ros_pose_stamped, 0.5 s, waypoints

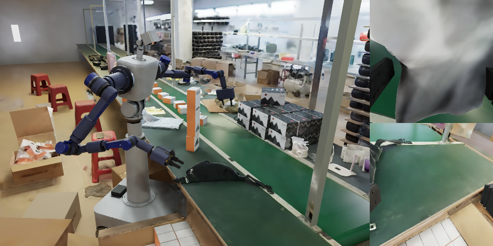R 458 -407 631, 93 5 -36, 14 -96 24, 79. L 482 655 662, 23 5 -97, 96 -20 22, 65. Camera 933 -1609 1333, -33 88 -34, 94 35 0
right_pose: {position: {x: 0.4579, y: -0.4069, z: 0.6314}, orientation: {x: 0.815, y: 0.127, z: 0.562, w: 0.059}}
right_gripper: {position: 0.0788}
left_pose: {position: {x: 0.4816, y: 0.6548, z: 0.6620}, orientation: {x: 0.767, y: 0.631, z: 0.107, w: 0.054}}
left_gripper: {position: 0.0648}

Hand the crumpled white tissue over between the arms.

right_pose: {position: {x: 0.4912, y: -0.2958, z: 0.6960}, orientation: {x: 0.804, y: 0.111, z: 0.576, w: -0.095}}
right_gripper: {position: 0.0666}
left_pose: {position: {x: 0.5245, y: 0.5164, z: 0.6772}, orientation: {x: 0.911, y: 0.378, z: 0.160, w: 0.031}}
left_gripper: {position: 0.0595}
